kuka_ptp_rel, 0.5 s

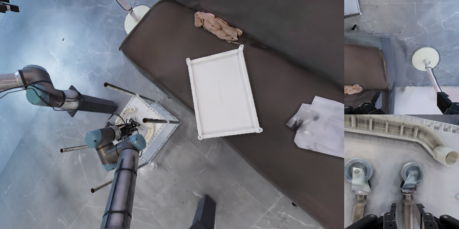R joints 157 -49 94 -141 -100 -208, 185 85 57, 20 2 -98, 98 8 20, 34. L joints 73 -126 111 -102 -82 -16, 372 637 522, 47 0 -88, -2 100 -1, 87. Camera 515 -282 875, -15 28 -95, 62 -72 -31

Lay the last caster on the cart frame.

R: PTP_REL {A1 -2.28, A2 -13.18, A3 10.29, A4 2.51, A5 0.23, A6 -2.30}
R: GRIP(33.4)
L: GRIP(87.6)
